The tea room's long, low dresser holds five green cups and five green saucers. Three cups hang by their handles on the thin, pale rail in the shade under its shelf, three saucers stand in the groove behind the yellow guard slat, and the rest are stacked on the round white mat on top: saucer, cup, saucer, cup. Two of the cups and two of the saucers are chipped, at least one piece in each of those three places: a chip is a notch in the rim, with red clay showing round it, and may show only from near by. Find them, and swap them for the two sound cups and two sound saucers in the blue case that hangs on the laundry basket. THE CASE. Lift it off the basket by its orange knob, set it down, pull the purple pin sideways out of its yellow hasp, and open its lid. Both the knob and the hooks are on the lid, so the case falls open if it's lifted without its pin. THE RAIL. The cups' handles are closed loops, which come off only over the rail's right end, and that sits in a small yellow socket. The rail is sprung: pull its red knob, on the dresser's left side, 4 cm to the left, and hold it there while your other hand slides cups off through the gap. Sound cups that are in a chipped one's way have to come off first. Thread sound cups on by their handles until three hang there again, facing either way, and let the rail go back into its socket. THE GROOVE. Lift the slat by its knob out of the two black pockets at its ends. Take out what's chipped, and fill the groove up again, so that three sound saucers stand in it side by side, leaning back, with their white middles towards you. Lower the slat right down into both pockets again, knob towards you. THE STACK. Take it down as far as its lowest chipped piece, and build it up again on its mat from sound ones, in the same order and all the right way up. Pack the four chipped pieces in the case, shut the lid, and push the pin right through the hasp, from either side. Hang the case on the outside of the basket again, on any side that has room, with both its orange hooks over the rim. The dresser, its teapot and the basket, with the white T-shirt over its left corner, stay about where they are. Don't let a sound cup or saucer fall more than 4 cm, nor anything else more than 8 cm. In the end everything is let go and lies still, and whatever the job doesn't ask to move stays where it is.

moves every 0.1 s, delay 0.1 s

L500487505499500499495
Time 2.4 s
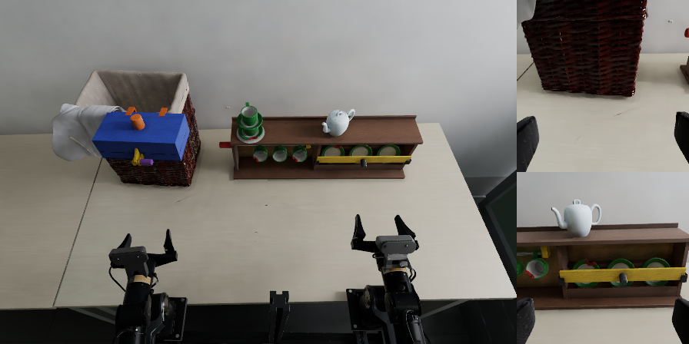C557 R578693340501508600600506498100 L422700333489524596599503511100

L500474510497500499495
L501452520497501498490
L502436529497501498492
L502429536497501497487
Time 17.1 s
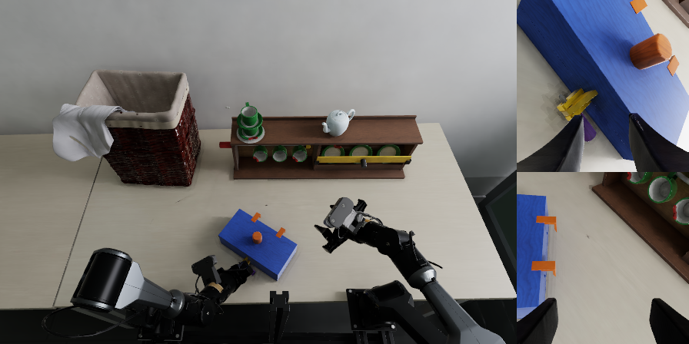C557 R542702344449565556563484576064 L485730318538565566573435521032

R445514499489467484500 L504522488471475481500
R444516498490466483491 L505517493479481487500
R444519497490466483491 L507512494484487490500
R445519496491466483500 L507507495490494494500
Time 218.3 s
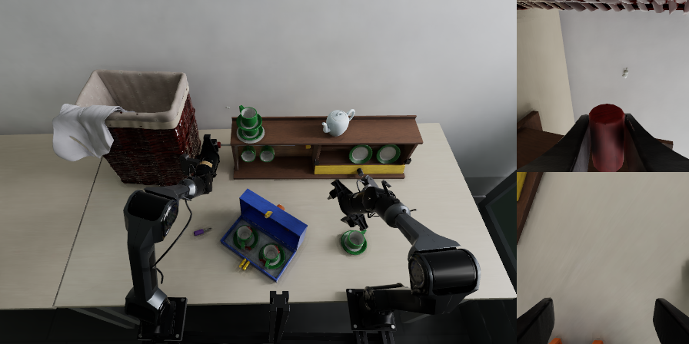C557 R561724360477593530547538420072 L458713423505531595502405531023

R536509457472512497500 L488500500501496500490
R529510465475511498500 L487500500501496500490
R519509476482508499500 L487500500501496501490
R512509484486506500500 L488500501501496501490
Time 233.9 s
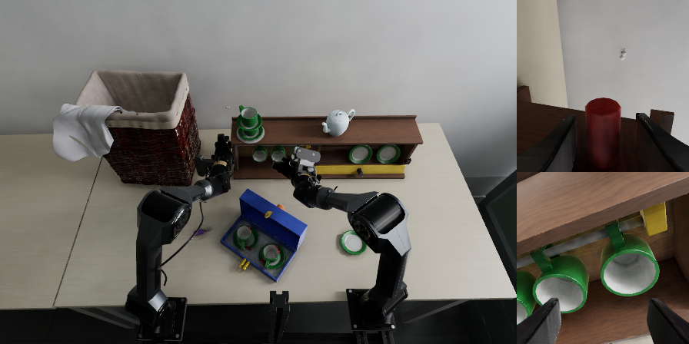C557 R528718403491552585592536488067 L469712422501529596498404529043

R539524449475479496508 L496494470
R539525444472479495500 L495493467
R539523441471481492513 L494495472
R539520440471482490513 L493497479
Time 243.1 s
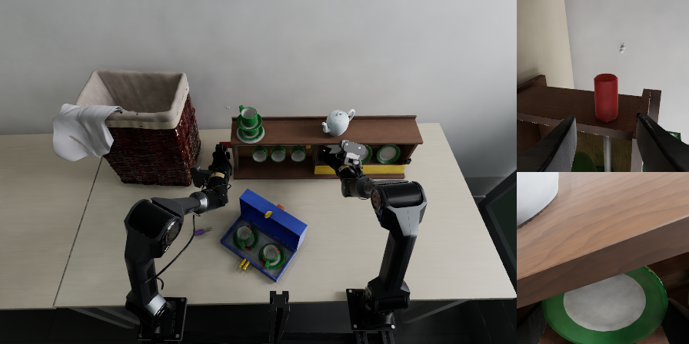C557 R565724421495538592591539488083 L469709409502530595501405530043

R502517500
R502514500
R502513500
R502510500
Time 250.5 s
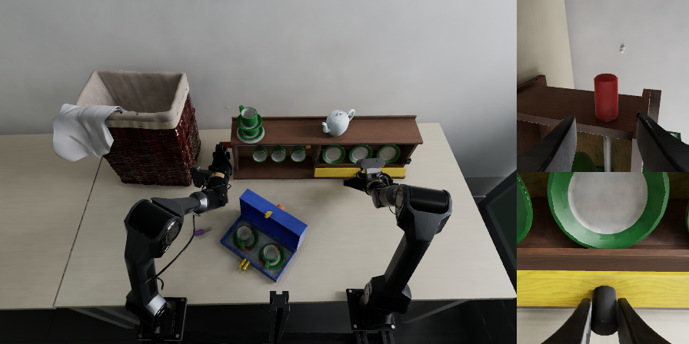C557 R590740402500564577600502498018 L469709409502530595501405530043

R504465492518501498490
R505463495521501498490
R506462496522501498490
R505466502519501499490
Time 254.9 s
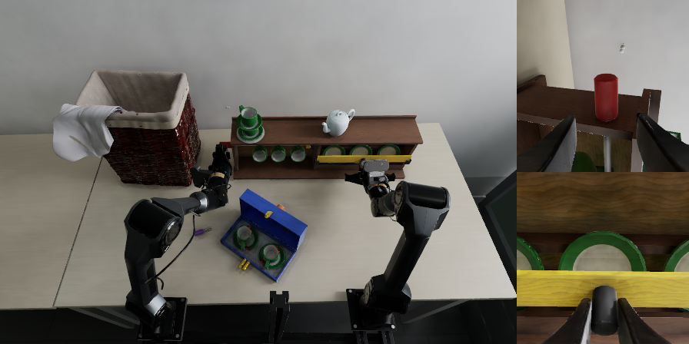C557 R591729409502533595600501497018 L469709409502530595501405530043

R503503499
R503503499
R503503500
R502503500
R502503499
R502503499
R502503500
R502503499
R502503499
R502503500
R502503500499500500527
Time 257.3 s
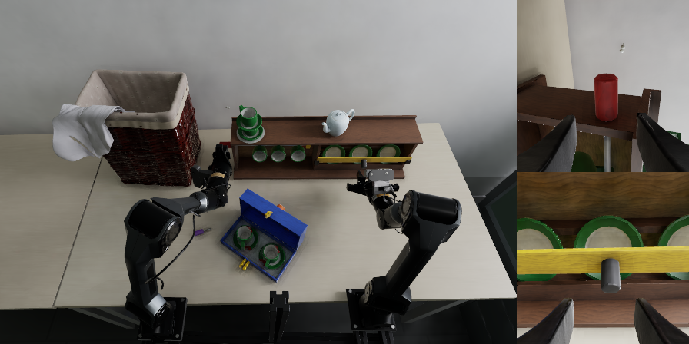C557 R588726396496537593600510500043 L469709409502530595501405530043

R451509468484489530508
R448510469482489530500
R447509471482489529500
R446508471480488529500
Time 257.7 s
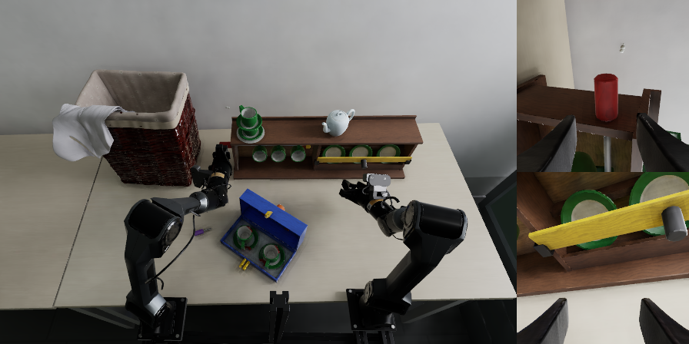C557 R573727386472547584590542506051 L469709409502530595501405530043

R445507471480488528500
R444505470478487528500
R444502470478487528500
R444499471477487529500
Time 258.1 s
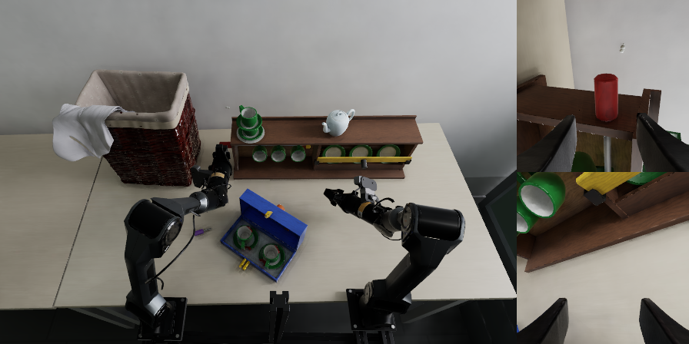C557 R555728377447552567572569503051 L469709409502530595501405530043

R444498473476486529500
R446498475475486528500
R448497476475486527500
R456497480478488524500
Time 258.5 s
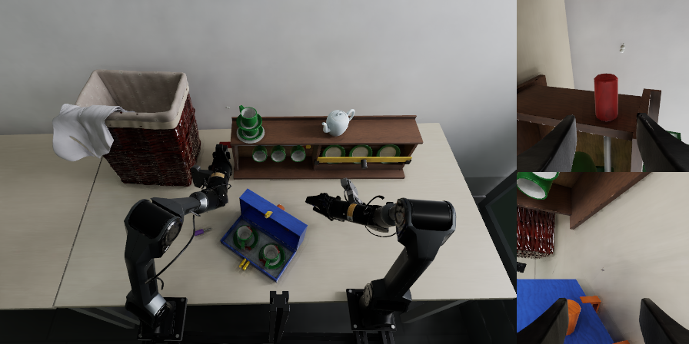C557 R537727368423547544548587491051 L469709409502530595501405530043

R463497484481490520500
R474498489486493515500
R481499492489494511500
R489499496494497507500
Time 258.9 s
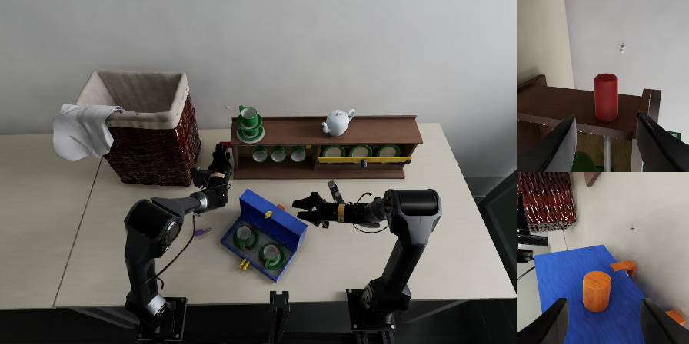C557 R526726363411537527531592477051 L469709409502530595501405530043

R494500497497498504500
R497500498
R498500499
R498500499
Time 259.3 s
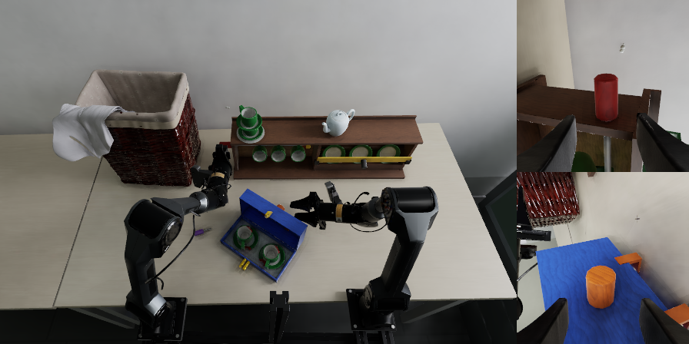C557 R524726362409535524528592474051 L469709409502530595501405530043

R498500499
hold
hold
hold
hold
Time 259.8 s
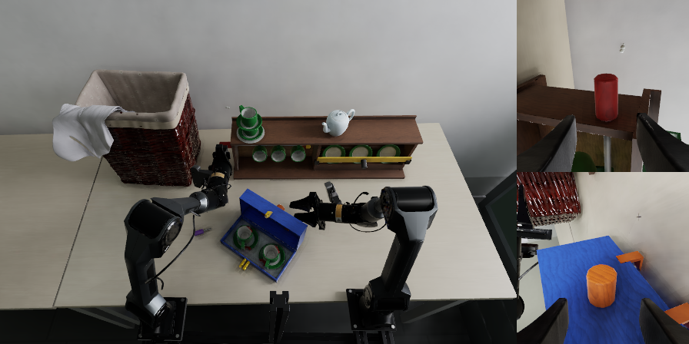C557 R524726362409534524528593474051 L469709409502530595501405530043

hold
R492502502
R484503504
R479505505501499500500
R480505508
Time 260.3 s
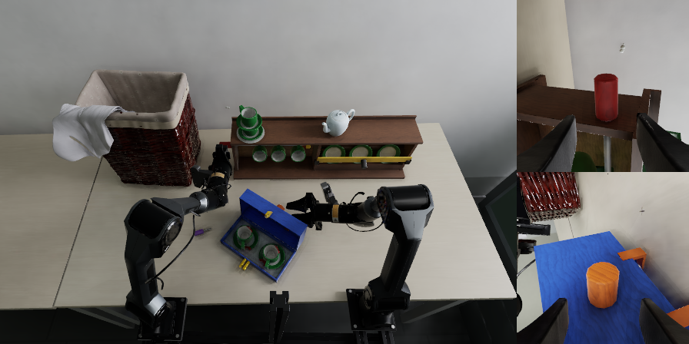C557 R520726361408533521528593474051 L469709409502530595501405530043

R482507509
R483507509
R487507509
R489507508
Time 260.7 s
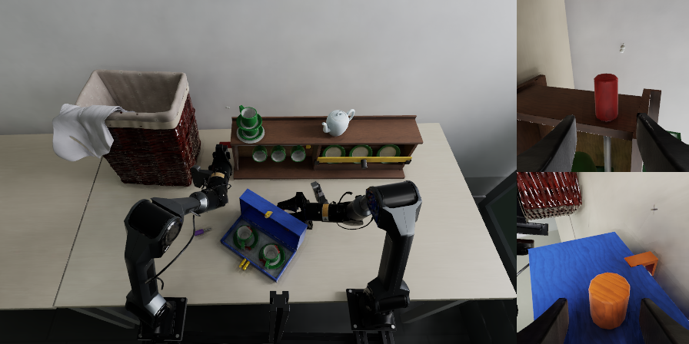C557 R513728363408532520527593475051 L469709409502530595501405530043

R495505507
R499504505
R501503504501502499492
R502503504501502499492
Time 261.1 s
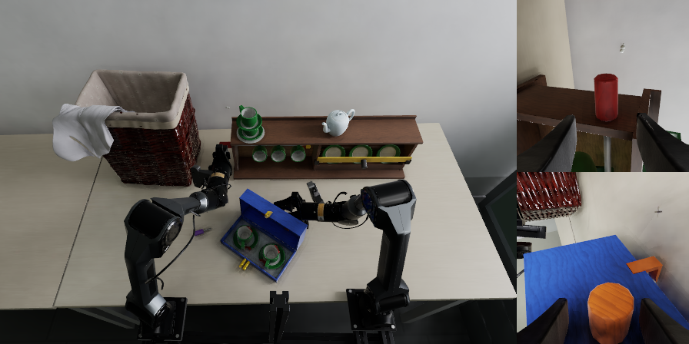C557 R511729363408532521527593475049 L469709409502530595501405530043

R502502503501502499485
R502501503501502499485
R501501502500501499485
R501501501500501499485
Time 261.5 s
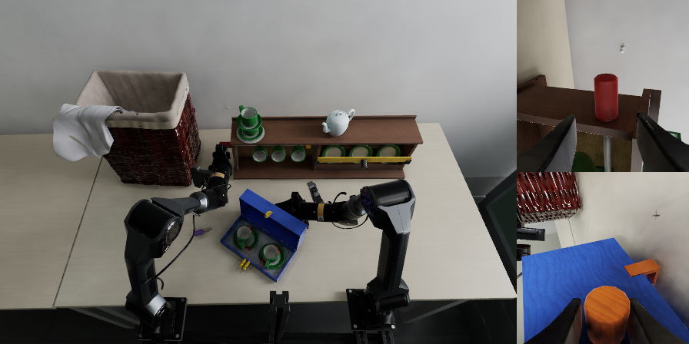C557 R511730364408533522527593475030 L469709409502530595501405530043

R501499501500501500485
R501500501500501500492
R501499501500501500492
R500499501500500500492
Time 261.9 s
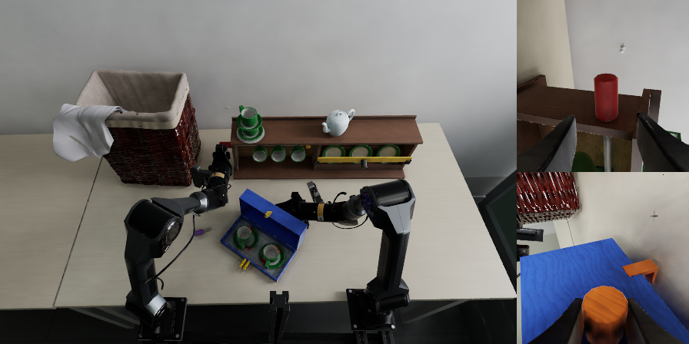C557 R511730364408533522528593475029 L469709409502530595501405530043

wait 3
R497495496507500494490
R494491493515501489490
R491487487524501482490
R489485483529501479490
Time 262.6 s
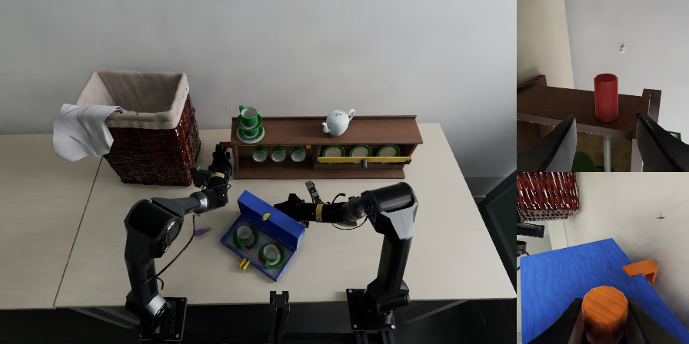C557 R510728363411538526535592485029 L469709409502530595501405530043

R487486480533501476490
R485488479534501476490
R485491477534501475490
R484494477534501475490
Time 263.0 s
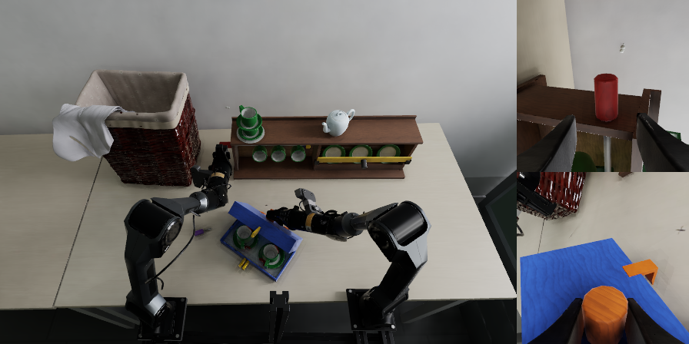C557 R505724356423548542558580517029 L469709409502530595501405530043

R484498477534501475490
R485501477535501475490
R487504478535501475490
R487507480536501475490
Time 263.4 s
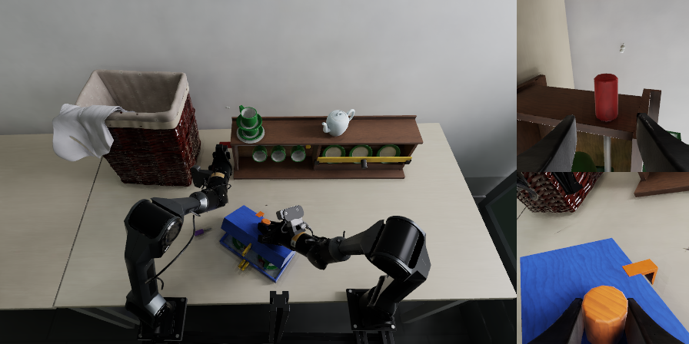C557 R500724348436547561576549542029 L469709409502530595501405530043

R489508484532501478490
R491508488528502481490
R494506492521502486490
R495504495517502489490
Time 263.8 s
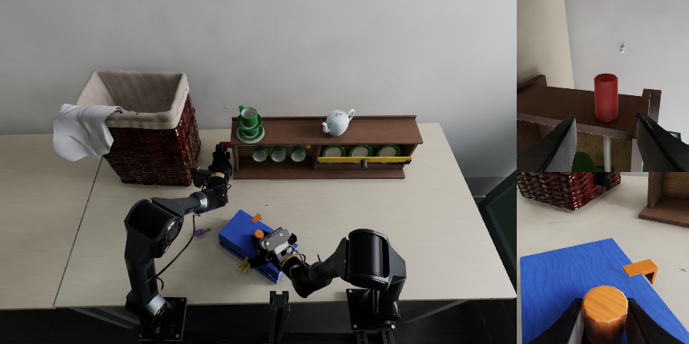C557 R496728341446539575583514554029 L469709409502530595501405530043

R497501499511501494490
R499499502507500497490
R499498503504500499490
R499497503503500499490
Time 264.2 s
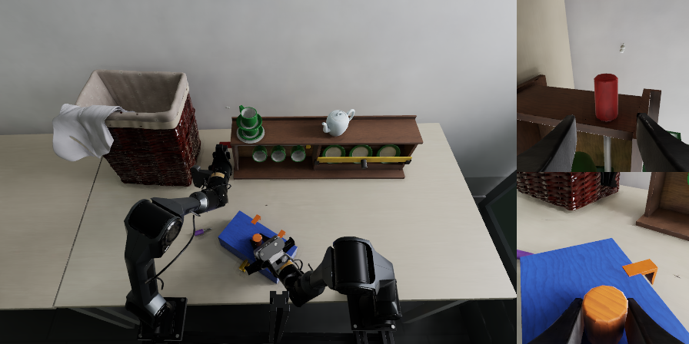C557 R495729340449535578584503554029 L469709409502530595501405530043

R499497503503500500490
R499497503503500500490
R499497502
R499497502
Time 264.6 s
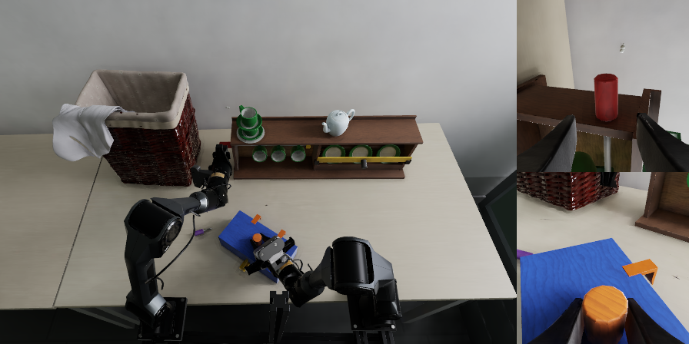C557 R495729340449535579584502554029 L469709409502530595501405530043

R499497502
R499497501
R499497501
R499497501
R499497501
R499497501
R499497500
R499498500
R499498500
R499498500
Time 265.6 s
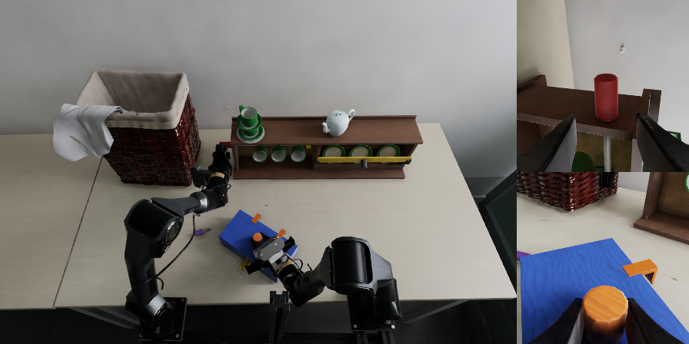C557 R495729341449534579584501554029 L469709409502530595501405530043

hold
hold
L497502494497504507500
L493504488494508514500
L490507478489516524500
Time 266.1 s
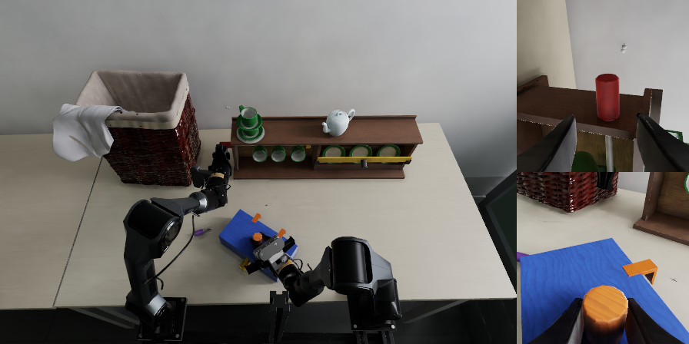C557 R495729341449534579584501554029 L468709408503532595505405532043

L489509471487522531500
L489511467486526535492
L489513465486528536492
L489514465487530535494
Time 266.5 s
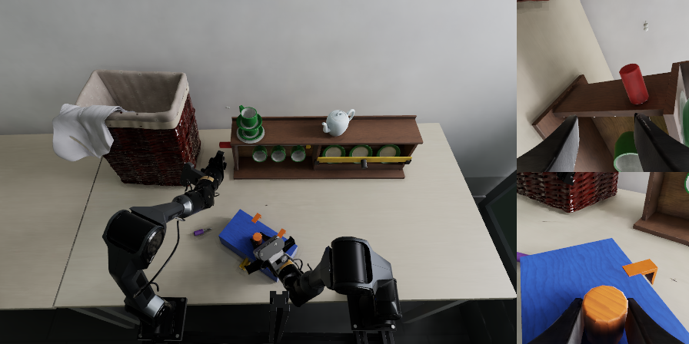C557 R495729341449534579584501554029 L464712399512548587542418539038

L489515465488531533500
L487515465489531530500
L487516465490531528500
L486516466491532526500
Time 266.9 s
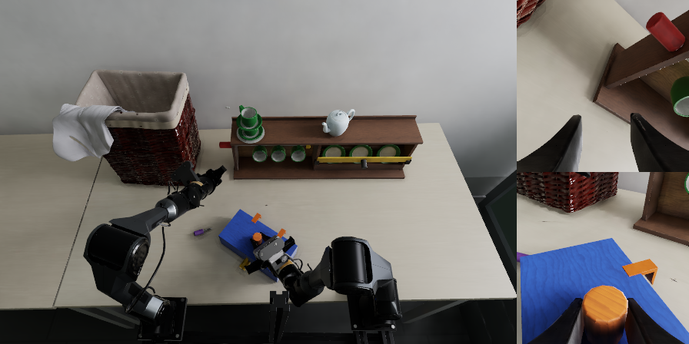C557 R495729341449533579584501554029 L460716388519565574578445528034

L486517466492533525500
L485517466493535522500
L485517465494535520500
L485518465494537519500
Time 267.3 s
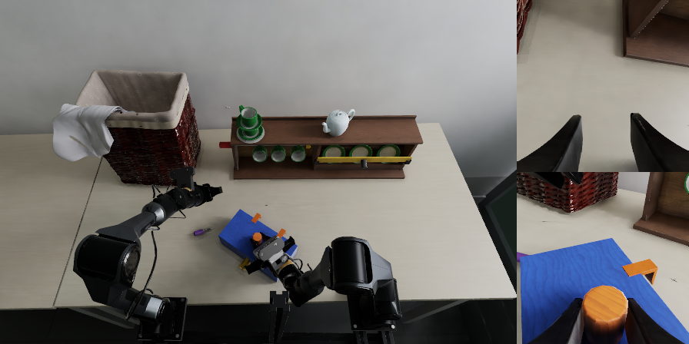C557 R495729341449533579584501554029 L455721377525577559596471497034

L485519464494538518500
L484520463494540517500
L482521462495543517500
L482522462495545516500
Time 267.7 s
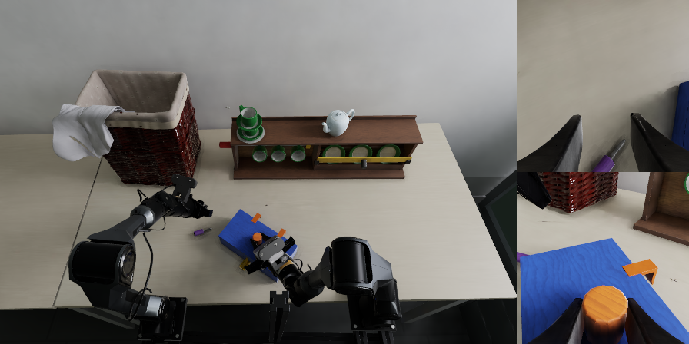C557 R495729341449533579584501554029 L449727365530586542590489458034

L482522463495545515500
L485521468495541512500
L488520472495536510500
L492516479496527507500
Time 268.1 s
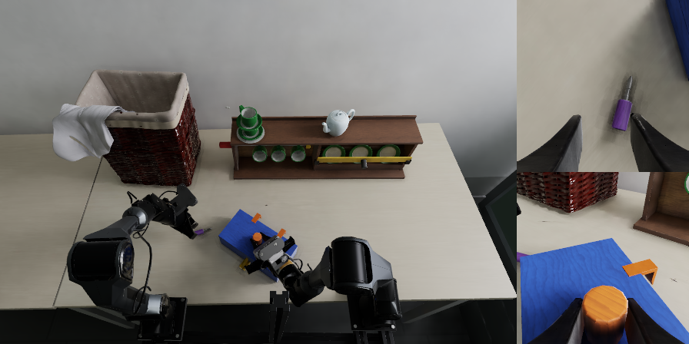C557 R495729341449533579584501554029 L442733356530592525561501421034

L495512484496519505500
L498508490497510502500
L500506493497505500500
L501504494497502499500
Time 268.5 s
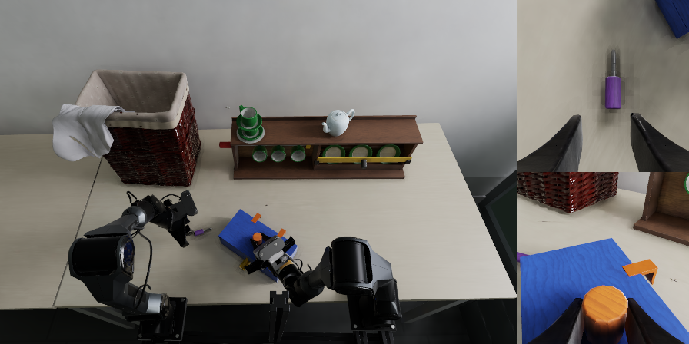C557 R495729341449533579584501554029 L440735352529594518544503410034

L502504494497501499500
L502503495497500499500
L502503495497500499500
L502503496497500499500
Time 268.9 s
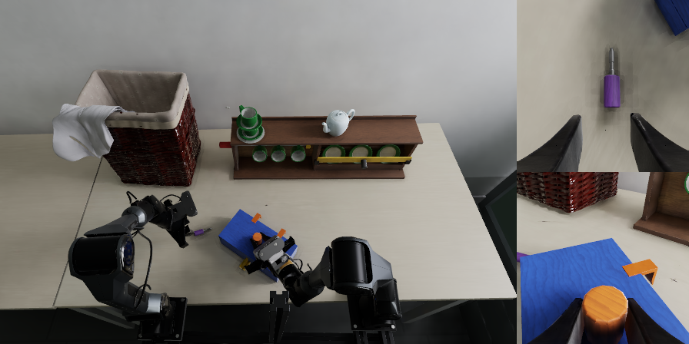C557 R495729341449533579584501554029 L440736352529594517543503410034

L502502497
L501501498
hold
hold
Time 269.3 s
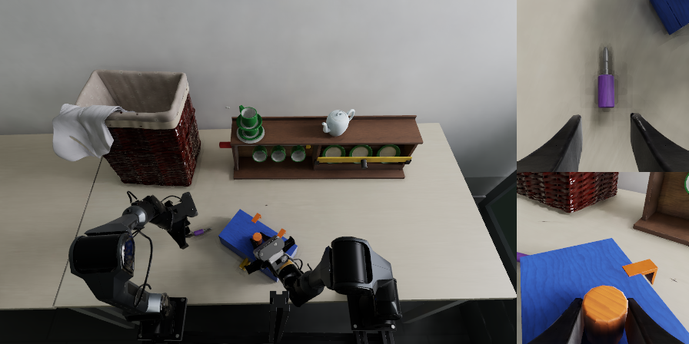C557 R495729341449533579584501554029 L441736351529594515542501409034

hold
L505508501
L510516502500502500500
L511520504
L510519507502502500500
L508517508
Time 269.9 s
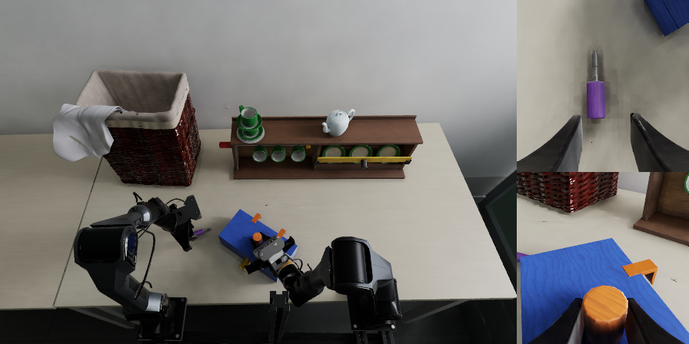C557 R495729341449533579584501554029 L443742350530595511541498409034

L507516507
L505514507
L505512506
L503507505
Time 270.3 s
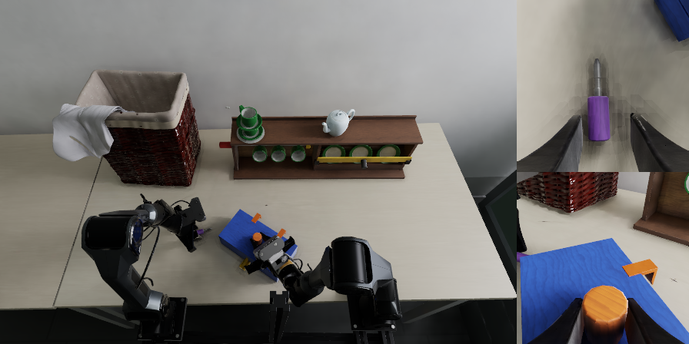C557 R495729341449533579584501554029 L445747351530595512540498408034

L501504504
L500501503502500500492
L500500503502500501492
L500500502501500501485
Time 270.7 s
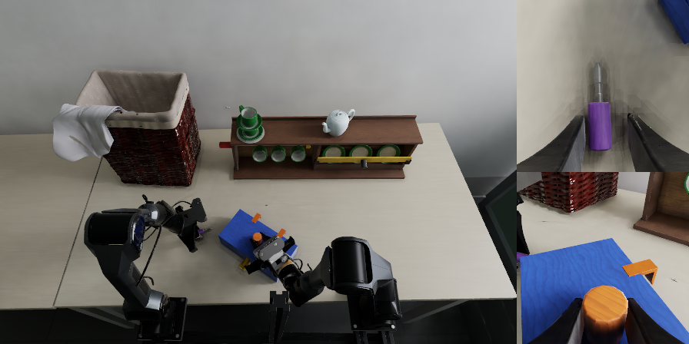C557 R495729341449533579584501554029 L446748352531594512540499408029

L500500503501499501485
L500500502501500500487
L500500502501500500490
L500500501501500500490
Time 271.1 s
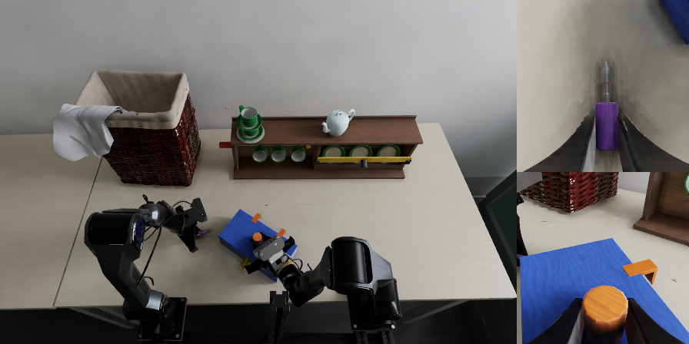C557 R495729341449533579584501554029 L446748352530594513540500408015

L500500501500500500494
L500500500500500500494
L500500500500500500494
hold
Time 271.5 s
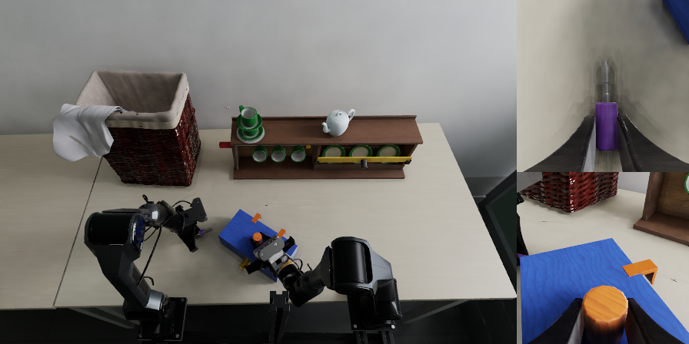C557 R495729341449533579584501554029 L446748352530594514540500409015

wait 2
L500491499501501501490
L500482498502502503490
L499477493509507509490
L499477488515512515490
L498482485520515517490
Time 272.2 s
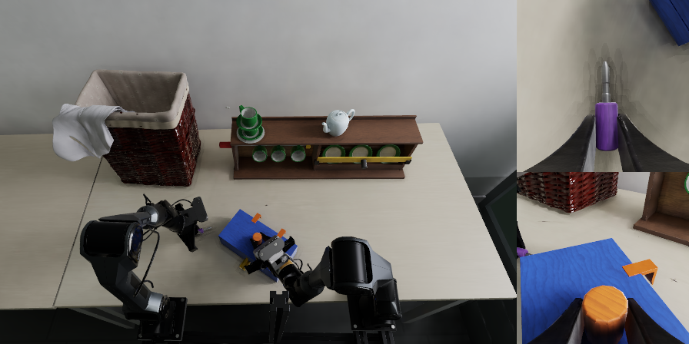C557 R495729341449533579584501554029 L446743351526595517536507407015

L497485487523516517490
L498490488522517513490
L501493489521517510490
L504496490518518505490
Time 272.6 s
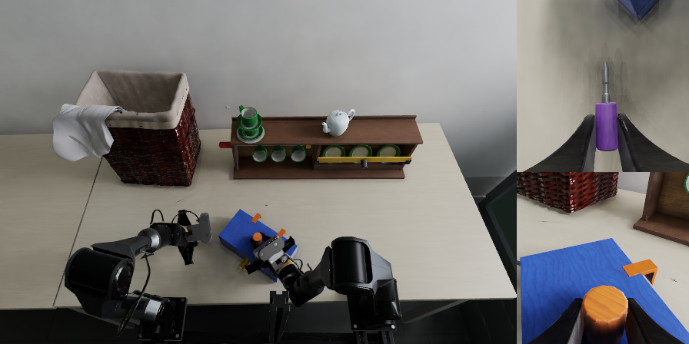C557 R495729341449533579584501554029 L445740345513593534514532406015

L507498490516519502490
L512499490513520498490
L516499489511522496490
L526498489508526492490
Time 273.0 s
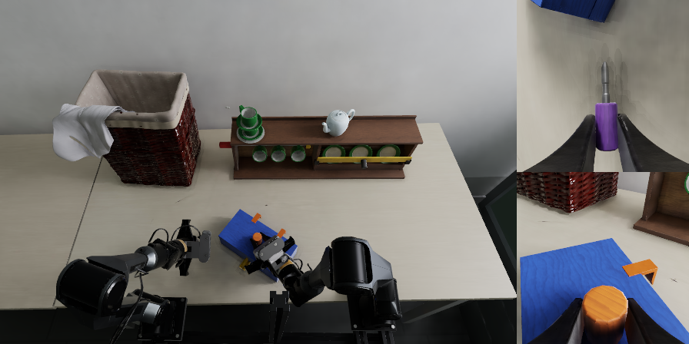C557 R495729341449533579584501554029 L446741340517588544493546411015

L533499488506529489490
L538502489502531486490
L541505491499533485490
L539507494497532485490
